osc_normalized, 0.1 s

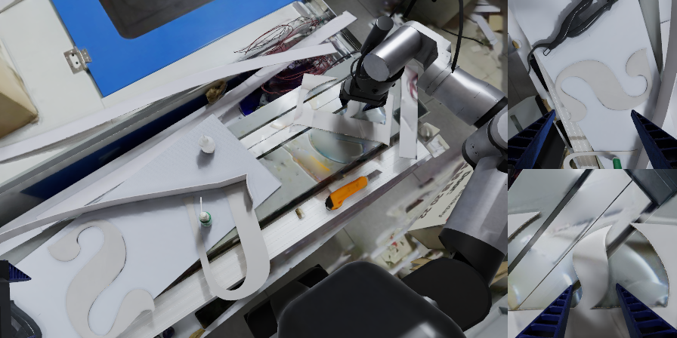R 424 -472 13, 13 -12 -98, -72 -70 -1, 59. L 363 424 206, 4 13 -99, 97 -26 0, 102. Camera 214 23 784, 25 -16 -95, -53 -85 0

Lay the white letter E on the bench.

[-0.005, 0.007, 0.011, 0.000, 0.000, 0.000, -0.16, 0.000, 0.000, 0.000, 0.000, 0.000, 0.000, -0.98]
